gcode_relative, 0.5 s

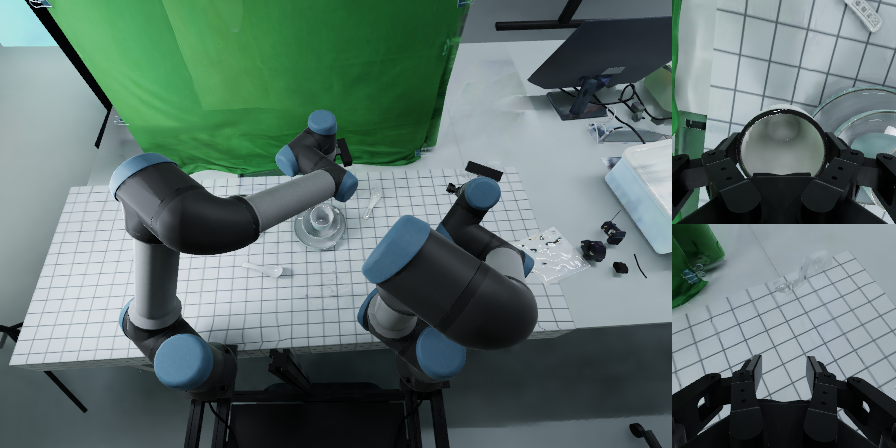R 456 -470 170, 50 -25 -83, -45 -89 0, 42. L 566 -35 93, 0 1 -100, -97 -23 0, 74. Camera -118 -45 1088, 47 -2 -88, -3 -100 1

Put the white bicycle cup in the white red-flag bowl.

T1 G91 G1 X0.0 Y0.0 Z0.0 A0.0 B0.0 C0.0 S41.6
T2 G91 G1 X-37.4 Y131.4 Z35.6 A0.0 B0.0 C0.0 S33.8
